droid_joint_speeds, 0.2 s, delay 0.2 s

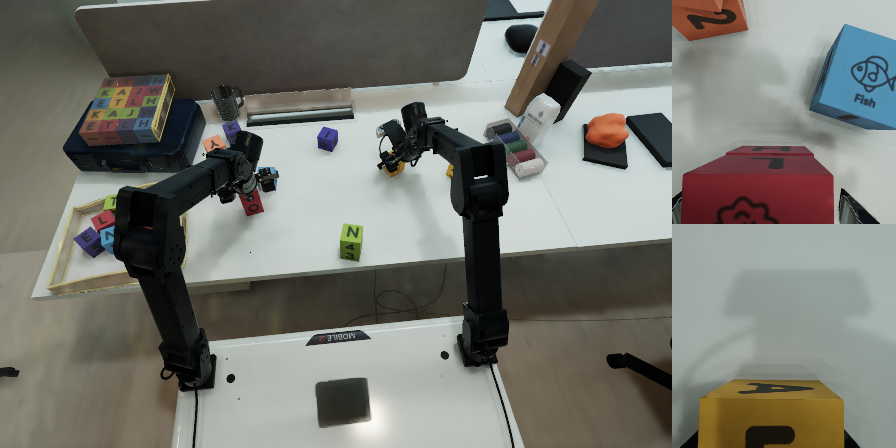R joints 6 131 105 -35 -10 -19, 548 -206 28, 43 23 -87, 47 -88 0, 45. L joints -20 108 80 -36 -16 -29, 439 207 77, 46 13 -88, 25 -97 -1, 68. Camera -193 4 843, 55 -3 -83, -8 -100 -2

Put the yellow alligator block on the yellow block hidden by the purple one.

[0.00, -0.06, -0.03, 0.02, 0.02, 0.03, 1.00, 0.01, -0.07, 0.25, -0.32, 0.01, 0.01, 0.12]
